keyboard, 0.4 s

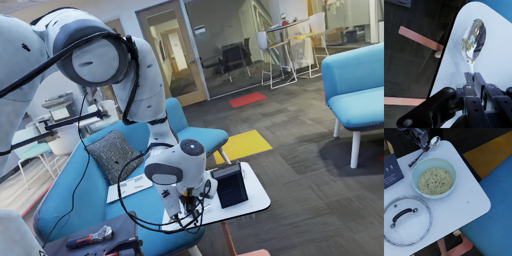R -180 564 715, -31 89 33, -34 -43 84, 5. Camera 601, -9 32 94, 96 28 0

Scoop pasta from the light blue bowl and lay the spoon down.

> x5
